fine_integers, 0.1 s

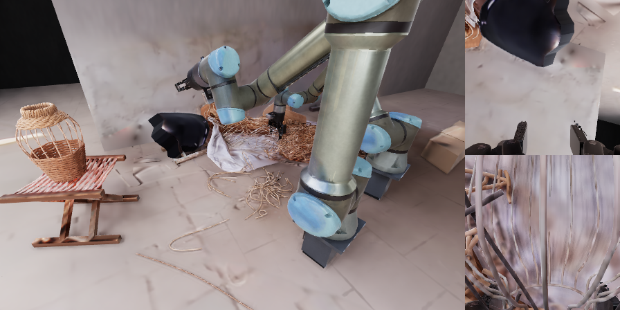R 622 -264 63, 1 4 -100, 98 -18 0, 84. L 582 383 490, 93 -11 -36, 3 98 -22, 42. Camera -160 794 670, 65 -57 -50, -66 -75 0
62169,-26441,6267,-23960,-19940,-550,8450,58200,38349,49033,-1169,19386,-2310,4237

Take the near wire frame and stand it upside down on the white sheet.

62176,-26443,6762,-23960,-19940,-550,4451,58214,38349,49038,-1154,19382,-2307,4196
